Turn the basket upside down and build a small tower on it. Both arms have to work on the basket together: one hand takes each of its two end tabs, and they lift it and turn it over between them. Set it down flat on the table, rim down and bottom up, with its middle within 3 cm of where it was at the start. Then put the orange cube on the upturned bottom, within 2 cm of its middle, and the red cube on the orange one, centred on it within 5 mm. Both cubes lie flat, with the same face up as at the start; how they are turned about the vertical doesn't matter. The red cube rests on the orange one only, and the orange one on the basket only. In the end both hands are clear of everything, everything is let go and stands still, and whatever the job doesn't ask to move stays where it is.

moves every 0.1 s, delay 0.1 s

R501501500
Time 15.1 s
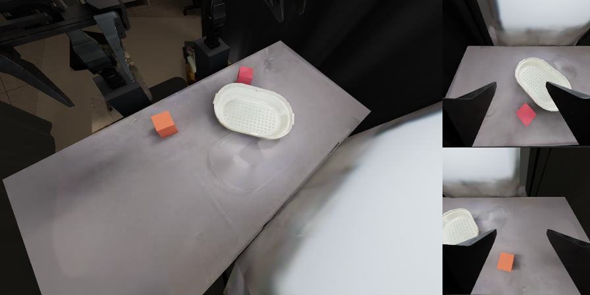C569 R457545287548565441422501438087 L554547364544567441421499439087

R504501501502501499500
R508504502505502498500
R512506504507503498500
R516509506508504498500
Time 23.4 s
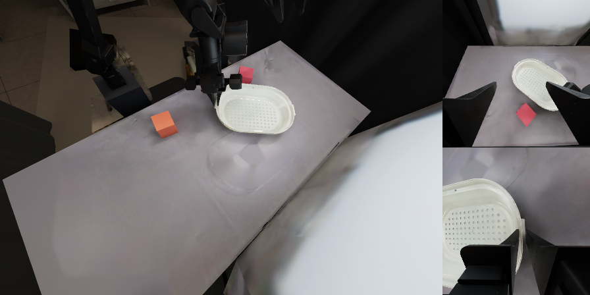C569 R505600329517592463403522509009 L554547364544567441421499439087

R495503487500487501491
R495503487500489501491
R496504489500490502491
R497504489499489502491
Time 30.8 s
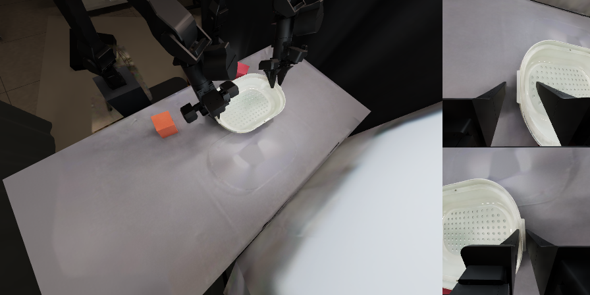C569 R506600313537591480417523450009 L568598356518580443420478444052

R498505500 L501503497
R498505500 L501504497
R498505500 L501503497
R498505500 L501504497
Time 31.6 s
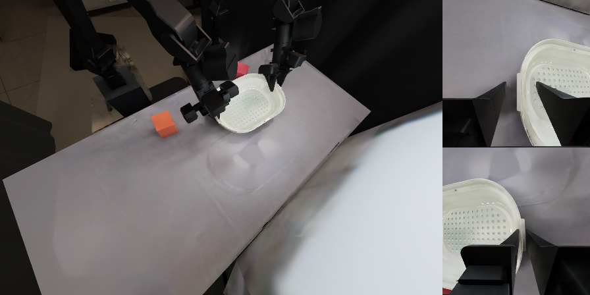C569 R506600313537591480417523450009 L569600354518580443420478444052

R498505500
R498505500
R498504500
R498505500
R498504500
R498505500
R498505500
R498505500
R497505500
R497505500
R498504500
R498504500
R498505500
R498505500 L500500500500500499495
R498504500 L500500500500500500495
R498504500 L500501500500500500494
R498505500 L500499499500500500494
R498504500 L500500501500500500494
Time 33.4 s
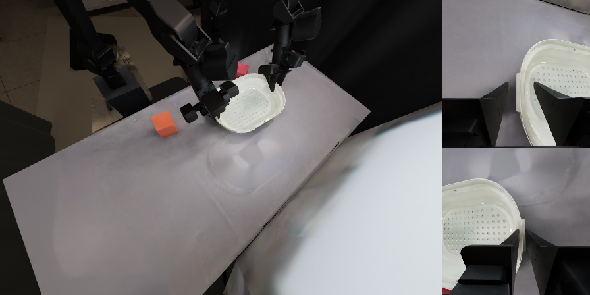C569 R506600313537591480417523450009 L569600354518580443420478444040

R498504500 L500500500500500500494
R498505500 L500501500500500500494
R498504500 L501499499500500500494
R498505500 L501499500500500500494
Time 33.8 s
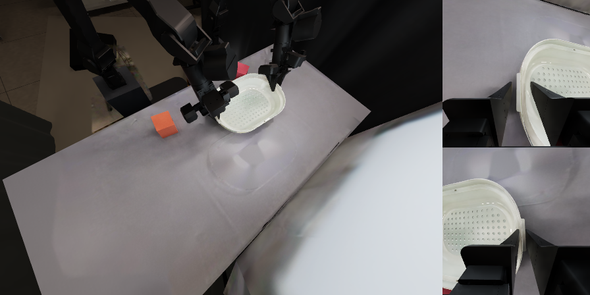C569 R506600313537591480417523450009 L569600354519580443420478444029

R498505500 L500500501500500500494
R498505500 L500500500500500500494
R498505500 L500501500500500500495
R498505500 L500499500500500499494
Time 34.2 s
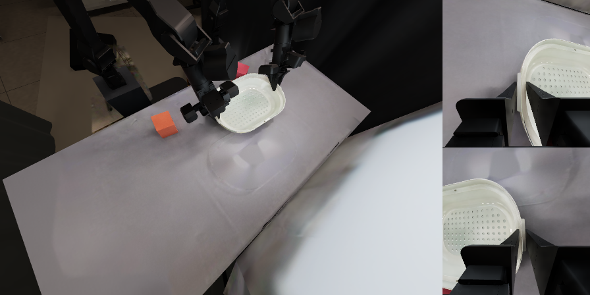C569 R506600313537591480417523450009 L569600354518580443420478443016

R498504500 L500500500500500500495
R498505500 L500500500500500500495
R498505500 L500500500500500500495
R498505500 L499500500500500500495
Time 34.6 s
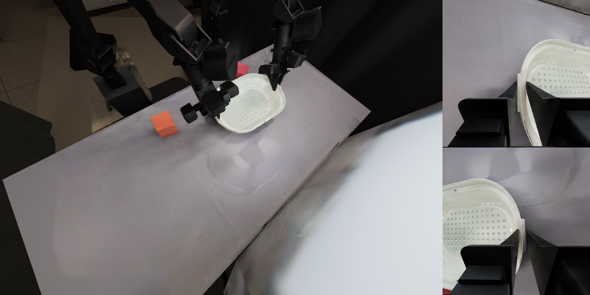C569 R506600313537591480417523450009 L569600354519580443420478443013

R498505500 L500500500500500500507
R498505500
R498505500
R498505500
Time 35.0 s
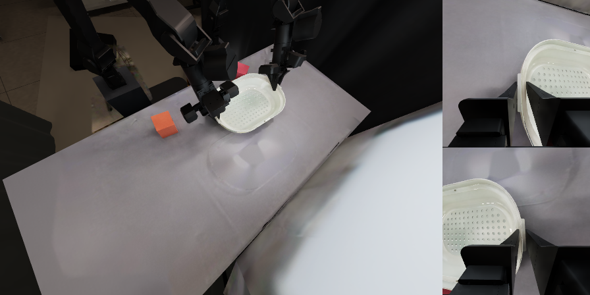C569 R506600313537591480417523450009 L569600354519580443420478443013

R498504500
R498504500
R498505500
R498505500
R498505500
R498505500
R498505500
R498504500
R498505500
R498505500500500502529
R498505500500500502529
R498505500500500501526
R500500500500500500505
R500500500
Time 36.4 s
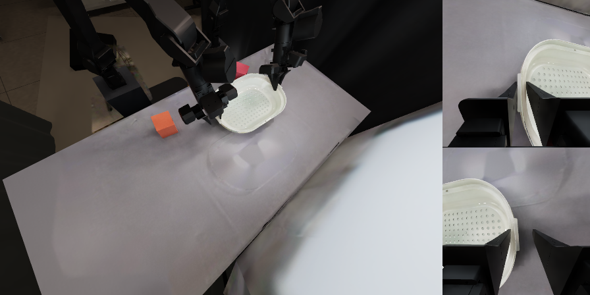C569 R504601312535591479415521451037 L570600354520580443421479443013

hold
hold
hold
hold
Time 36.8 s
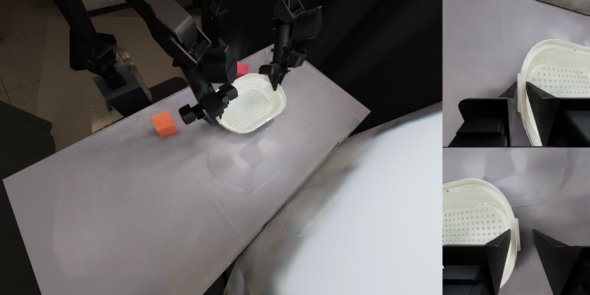C569 R504601312534592479415521451036 L570600354519580443421479443013

R502498502
R504495503500499500500
R505497502500497500500
R504498500499497499500
R504500501499497499500
